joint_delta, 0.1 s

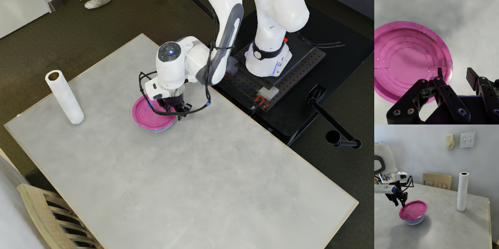R joints -17 11 11 -138 -3 148 -23, 491 -50 120, -2 1 -100, -29 96 1, 45. Camera 947 474 1189, -37 -37 -86, -71 71 0

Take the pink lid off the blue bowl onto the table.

R506543489504477546516499
